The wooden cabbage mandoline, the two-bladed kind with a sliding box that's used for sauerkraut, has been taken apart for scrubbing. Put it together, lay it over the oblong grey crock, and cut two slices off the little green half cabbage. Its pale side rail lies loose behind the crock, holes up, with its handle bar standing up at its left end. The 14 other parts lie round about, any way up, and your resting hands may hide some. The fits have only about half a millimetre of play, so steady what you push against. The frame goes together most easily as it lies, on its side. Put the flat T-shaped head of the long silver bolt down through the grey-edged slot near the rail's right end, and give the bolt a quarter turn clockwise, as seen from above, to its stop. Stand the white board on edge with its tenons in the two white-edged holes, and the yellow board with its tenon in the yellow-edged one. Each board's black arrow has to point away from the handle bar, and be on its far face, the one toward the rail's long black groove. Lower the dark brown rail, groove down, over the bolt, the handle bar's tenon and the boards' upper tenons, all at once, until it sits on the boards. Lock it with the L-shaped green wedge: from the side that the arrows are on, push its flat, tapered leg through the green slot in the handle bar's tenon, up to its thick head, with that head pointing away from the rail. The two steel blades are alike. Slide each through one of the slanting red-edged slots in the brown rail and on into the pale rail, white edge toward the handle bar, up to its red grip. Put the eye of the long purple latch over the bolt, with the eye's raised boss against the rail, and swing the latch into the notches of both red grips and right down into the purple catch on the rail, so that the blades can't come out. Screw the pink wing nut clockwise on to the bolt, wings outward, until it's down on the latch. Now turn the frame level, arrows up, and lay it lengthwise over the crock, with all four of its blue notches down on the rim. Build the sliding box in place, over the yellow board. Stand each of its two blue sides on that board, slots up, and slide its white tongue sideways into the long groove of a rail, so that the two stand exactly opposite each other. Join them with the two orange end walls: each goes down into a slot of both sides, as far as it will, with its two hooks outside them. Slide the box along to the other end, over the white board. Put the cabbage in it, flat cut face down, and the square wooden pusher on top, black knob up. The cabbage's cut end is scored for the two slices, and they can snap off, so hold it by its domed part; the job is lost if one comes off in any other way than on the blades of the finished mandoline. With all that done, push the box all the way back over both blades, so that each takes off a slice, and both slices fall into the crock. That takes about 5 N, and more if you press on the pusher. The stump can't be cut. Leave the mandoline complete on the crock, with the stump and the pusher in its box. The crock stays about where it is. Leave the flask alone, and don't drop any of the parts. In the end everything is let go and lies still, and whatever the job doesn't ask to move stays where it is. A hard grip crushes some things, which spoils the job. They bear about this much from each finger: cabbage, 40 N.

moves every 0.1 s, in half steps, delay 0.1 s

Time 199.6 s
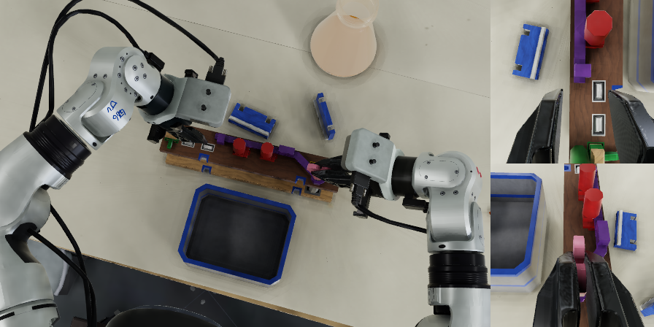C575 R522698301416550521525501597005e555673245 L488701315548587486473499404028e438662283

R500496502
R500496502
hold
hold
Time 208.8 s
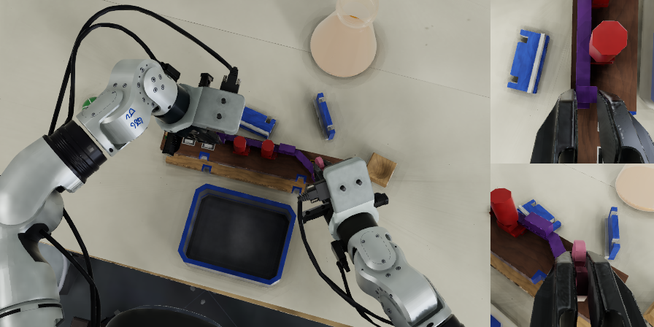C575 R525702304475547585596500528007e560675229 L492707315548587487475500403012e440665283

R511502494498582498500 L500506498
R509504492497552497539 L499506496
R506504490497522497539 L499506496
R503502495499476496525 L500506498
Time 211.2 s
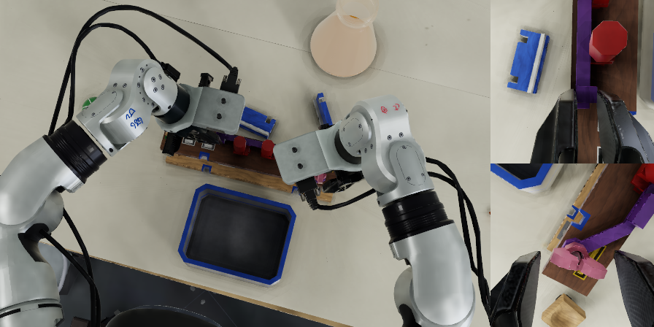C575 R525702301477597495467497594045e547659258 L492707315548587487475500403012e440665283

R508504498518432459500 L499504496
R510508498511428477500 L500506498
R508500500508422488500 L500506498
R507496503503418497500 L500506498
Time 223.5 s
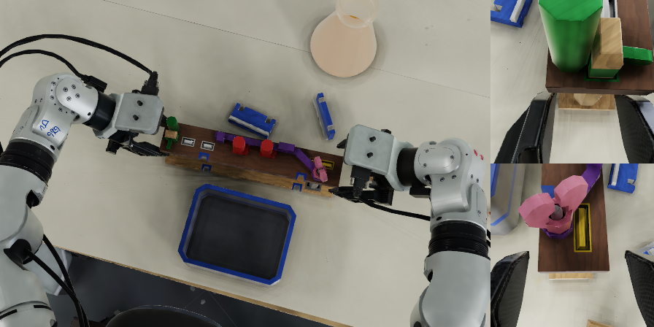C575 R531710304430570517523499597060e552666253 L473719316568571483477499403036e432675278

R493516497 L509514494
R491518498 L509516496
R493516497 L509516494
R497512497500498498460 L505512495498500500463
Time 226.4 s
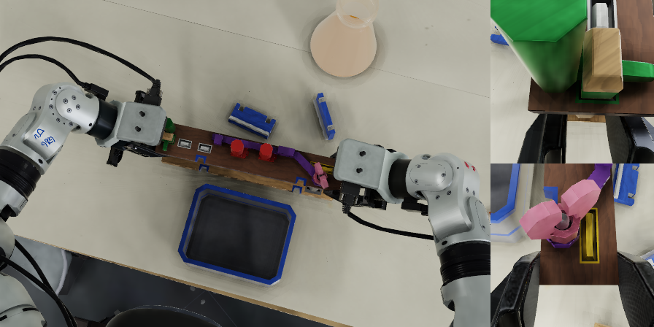C575 R528705300434571524523488597043e558660244 L475714313569571489476508403021e424672275

R491454479543498493490 L498456492540500487490
R489456478547498492490 L498454492546500486490
R489458476551498491490 L498456492550500487490
R488460472555498488490 L497456488554502486490
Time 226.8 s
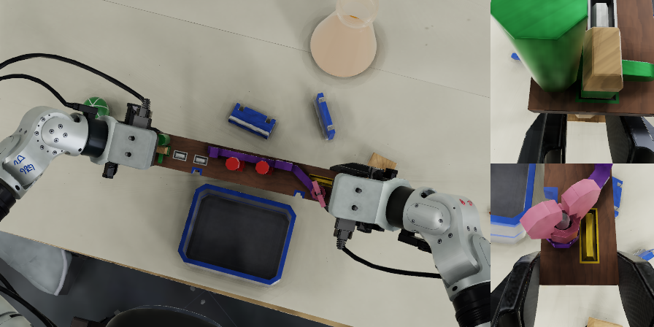C575 R527700295437567540522466591043e562655233 L475709310574567504477531408021e416669269

R485462468557498488490 L497456488556502486490
R485468468559498487490 L497458486558502483490
R485474467561498487490 L497462484558502485490
R486478464561498487490 L496464482560502485490
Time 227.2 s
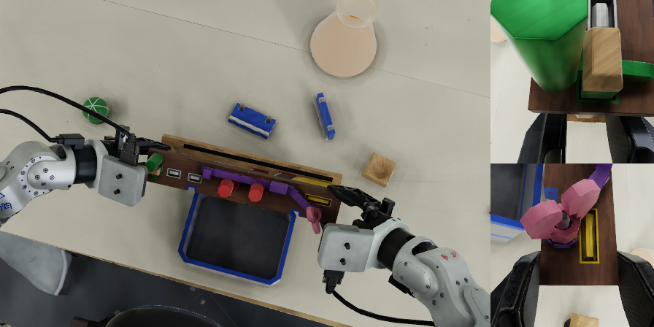C575 R525697289442556559518438576043e562650223 L474705307579557523481559422021e410665261

R488480464561498487490 L496464482560502485490
R488486464558500485490 L496470480558502485490
R490490465558500485490 L494472481559502487490
R493496467556500486490 L494478481557500488490
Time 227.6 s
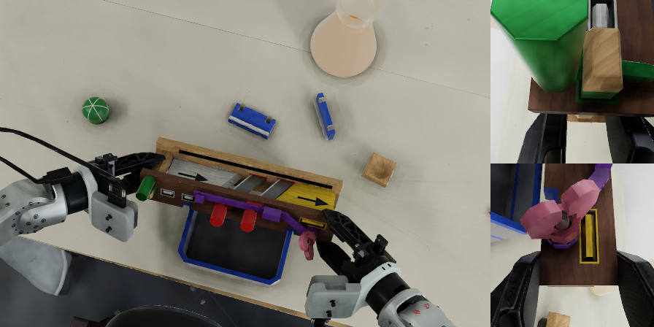C575 R523695282446537575512415551043e561647217 L473701303583539539486583446021e408661256

R493500467554500486490 L493482479553500489490
R493504469548500487490 L491488479549500489490
R492504471546500488490 L491490479545502490490
R494506473541500489490 L493494479541502491490
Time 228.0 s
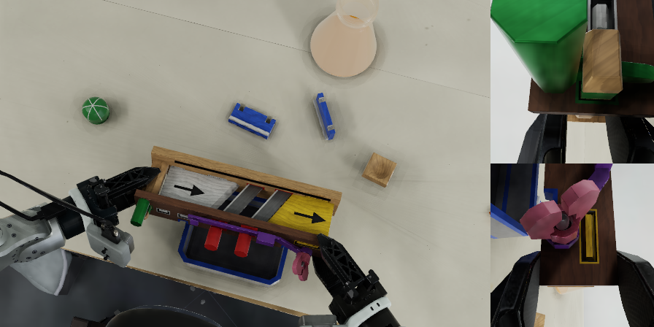C575 R522697276448517584506403524043e562651217 L472699299586520547493596473021e407661254

R496508472537500490490 L493496479537502492490
R497510476531500491490 L495500478531500493490
R497510478527500492490 L494502481525500495490e495524485
R498510480519500494490 L496506482518500496490e495522485
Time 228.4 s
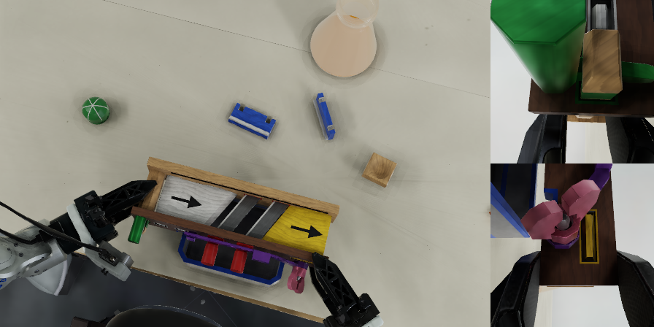C575 R521699272449503586501400504043e563658219 L471700296586506550498600492021e406664253

R498508482516500497490 L497504488514502499490
R499506486510500498490 L498502492510502500490
R497510486 L496510491
R497510488 L496512491
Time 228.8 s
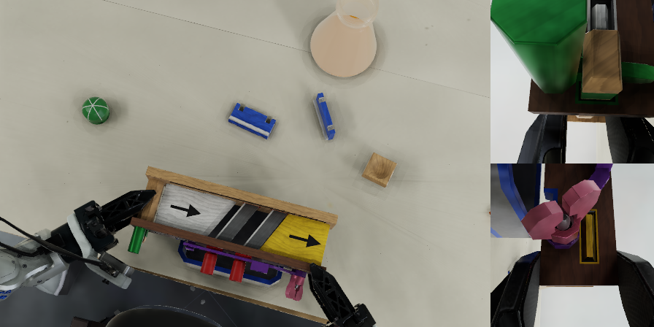C575 R521701270449498586499400497043e563663219 L471701294587501550499600499021e406668251

R497512488e497514488 L496512491
R498506490e499508488 L496508493
R499500496 L497502497
R498496500
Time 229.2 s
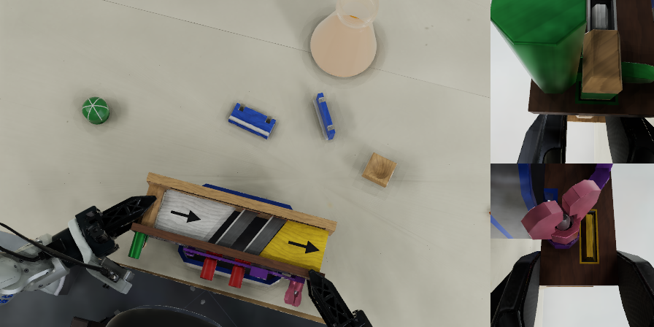C575 R520703269450498586499400497043e563665218 L471703292587501550499600500021e406669251

hold
R499498496
R499498496
R499498496
hold
R499502496 L500504498
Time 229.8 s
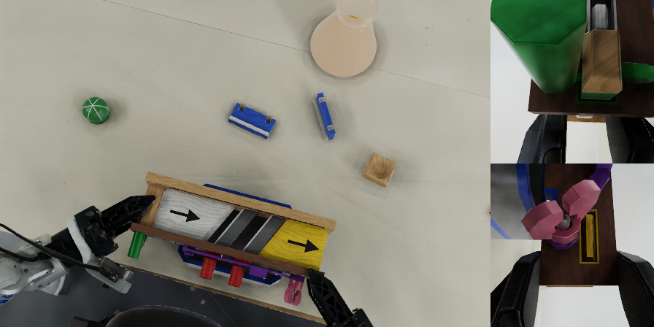C575 R520703269449497586499400496043e563665218 L470703292587501550499600500021e406669251

R502506498 L502506498
R502508498 L502508498
R500510500 L500512498
R500510498 L500512498
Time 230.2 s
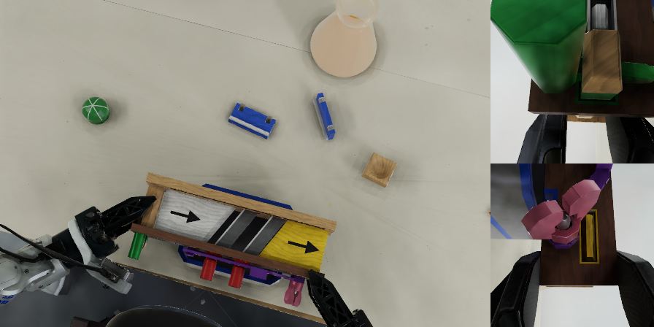C575 R520704268449497586499400496044e563665218 L471704292587500550499600500021e406670251

R500510498 L500510498
R500508500 L500510500
R500508500 L500508500
R500508500 L500508500498500498490
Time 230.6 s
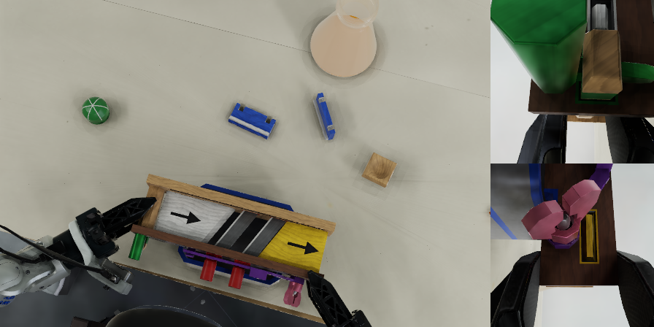C575 R520705268449497586499400496044e563666218 L471705292587500550499600500021e406671251

R500508500 L500508500
R500508500 L500510500
R500508500 L500508500
R500506500 L500506498
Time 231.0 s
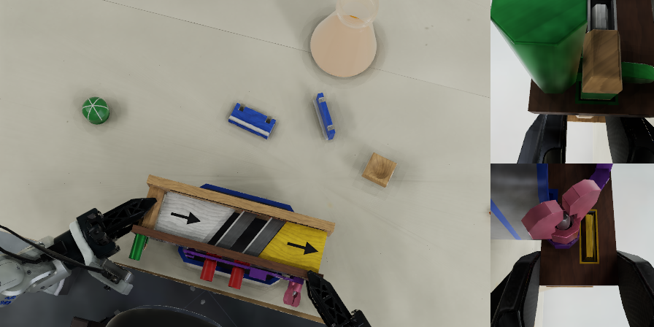C575 R520706268449497586498400496044e563667218 L470706292587501550500600500021e406672251

R500506500 L500506500
R500504500 L502504500
L502504498
hold
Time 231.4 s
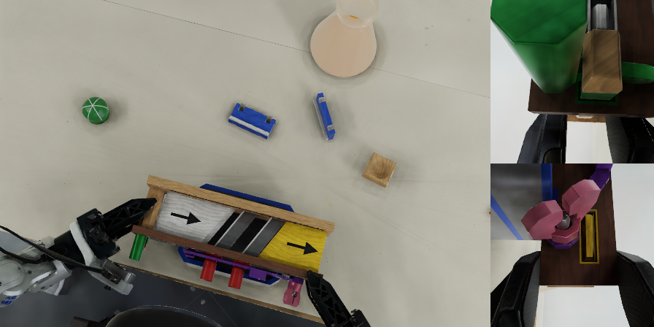C575 R520706268449497586498400496044e563668218 L470706292587500550500600500021e406672251

hold
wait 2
R500502500498500500516 L502502500498500500515
R500502500498500500516 L502502500498500500515
R506502489498500500513 L489502498498500500512
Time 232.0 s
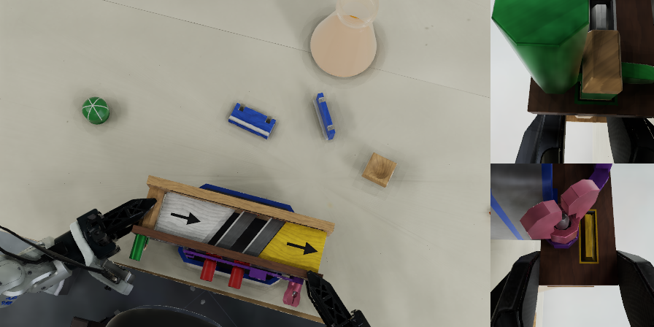C575 R520706268449497586499400495050e563668218 L470707292587501550499600500028e406672251

R510502479 L477498499
R519504465 L461500498
R526504458 L451500498
R518502470 L457480509515500501500
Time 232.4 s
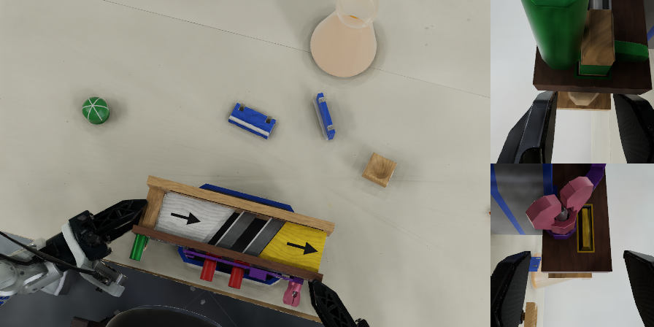C575 R522707265450497586499400496058e563667217 L467707291587500550500600499034e406670250

R507502484 L469458519528502504500
R501502496 L473422553546496496500
R501502496 L468394581559490487500
R503502495 L461384603558480473500
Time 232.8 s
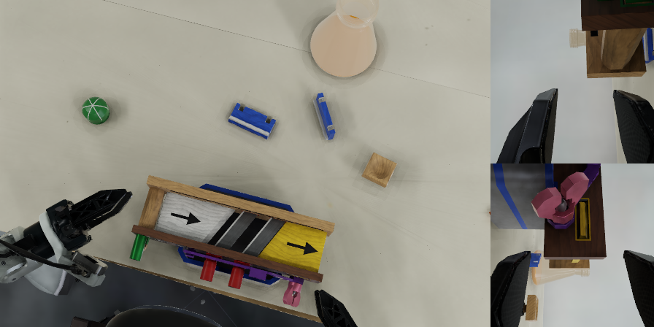C575 R524706262450496586499400495058e563666216 L461698296587491549501599517034e406667251

R501502496 L454388610549474461500
R502502498 L443394613536468449540
L429396616529464445540
L417404610517462437532
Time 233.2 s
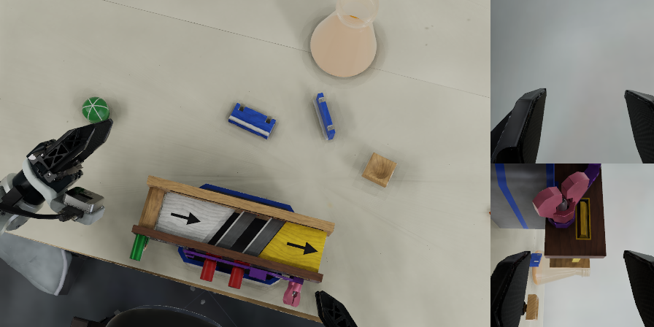C575 R524707262449497586499400496058e563666216 L455680315572457554520588544059e409673256

L410414603510462432513
L404434588497460431500e536542525
L405448580489460431500e530536518
L410466567481464430500
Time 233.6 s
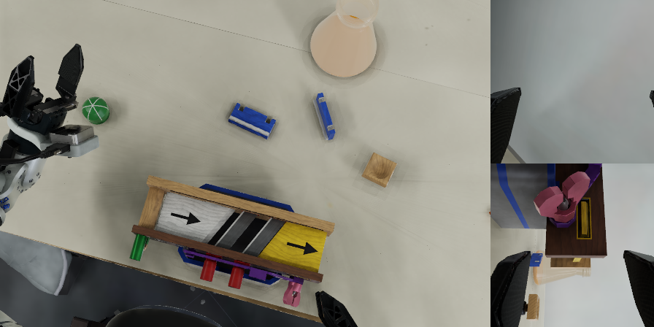C575 R524707262449497586499400496058e563665216 L442669332537434566541575552081e415681262

L419480559475468432500
L436504546465474434500
L451520539458478438500
L474538530450484441500
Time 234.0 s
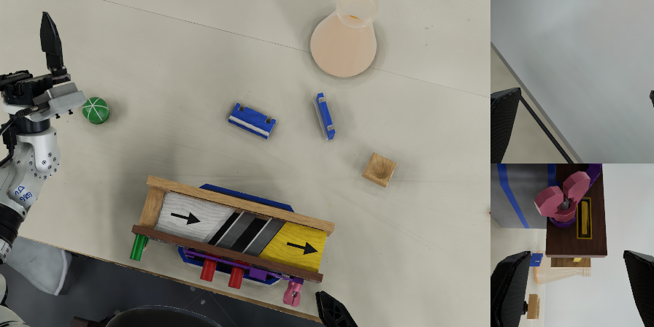C575 R524707262449497586499400496058e563665216 L431670342498442582559565547081e418685263

L489548525447488444500
L514560517442494449500
L531566512439498454500
L556570502436504459500
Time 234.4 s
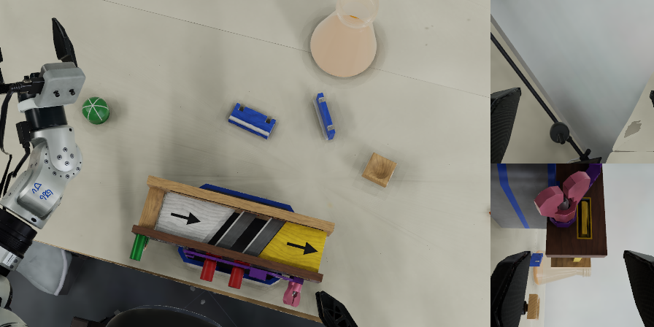C575 R524707262449497586499400496058e563665216 L430682346479479595576557530081e419687262

L571570497434508461500
L591568486433514463500
L602568482434518467500e552514534
L616560471436524471500e565514535
